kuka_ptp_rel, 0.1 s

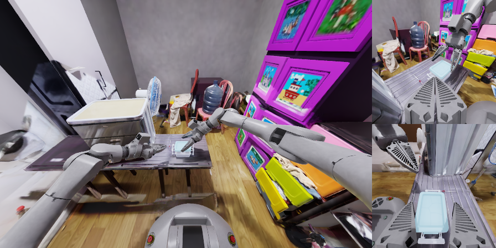R joints 9 -31 -70 -68 26 -19 59, 579 53 99, 2 70 -72, 100 -1 1, 118. L joints 68 40 -11 -126 -23 42 -39, 513 169 140, 61 -60 -53, -70 -71 0, 0. Base. Camera 46 27 658, 81 0 -58, 0 -100 -1

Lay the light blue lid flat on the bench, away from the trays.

R: PTP_REL {A1 -0.03, A2 0.37, A3 -0.08, A4 0.51, A5 0.00, A6 0.27, A7 -0.10}
R: GRIP(119.9)
